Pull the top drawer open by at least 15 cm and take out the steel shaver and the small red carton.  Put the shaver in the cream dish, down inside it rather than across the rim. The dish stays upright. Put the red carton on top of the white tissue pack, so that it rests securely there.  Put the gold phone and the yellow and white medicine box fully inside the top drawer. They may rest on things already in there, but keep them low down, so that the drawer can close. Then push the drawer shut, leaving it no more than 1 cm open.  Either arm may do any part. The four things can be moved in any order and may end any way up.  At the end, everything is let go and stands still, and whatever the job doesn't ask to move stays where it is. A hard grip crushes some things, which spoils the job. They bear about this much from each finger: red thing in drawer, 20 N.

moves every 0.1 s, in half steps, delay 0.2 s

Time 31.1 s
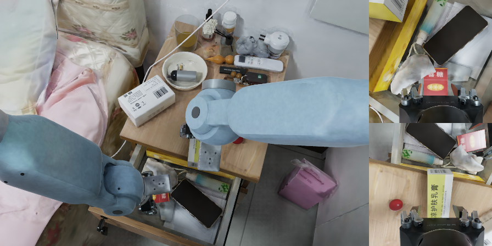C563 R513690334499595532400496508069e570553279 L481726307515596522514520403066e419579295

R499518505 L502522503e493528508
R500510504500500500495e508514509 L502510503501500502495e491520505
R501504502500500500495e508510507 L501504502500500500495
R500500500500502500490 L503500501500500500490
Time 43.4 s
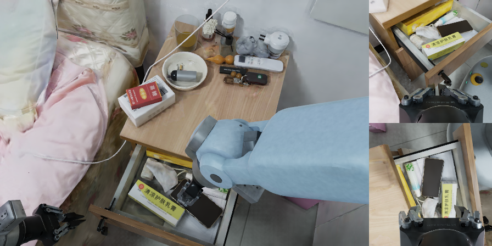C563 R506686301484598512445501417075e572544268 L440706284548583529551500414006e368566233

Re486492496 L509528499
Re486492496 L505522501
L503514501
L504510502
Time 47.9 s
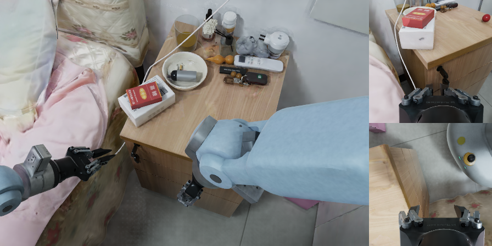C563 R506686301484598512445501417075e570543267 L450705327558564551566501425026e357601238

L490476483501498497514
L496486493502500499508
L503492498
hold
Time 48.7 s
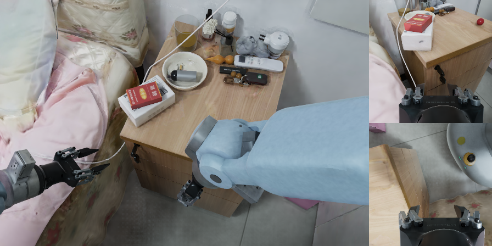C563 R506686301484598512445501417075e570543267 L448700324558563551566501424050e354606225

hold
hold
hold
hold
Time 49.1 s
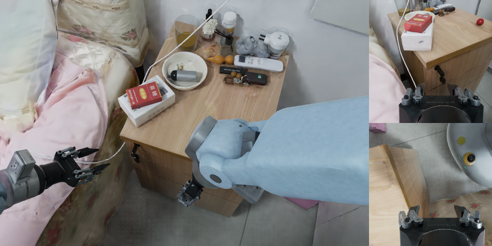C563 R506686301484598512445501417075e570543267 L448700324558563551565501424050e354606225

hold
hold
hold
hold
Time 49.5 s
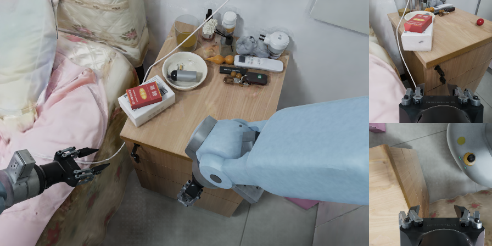C563 R506686301484598512445501417075e570543267 L448700324558563551565501424050e354606225

done
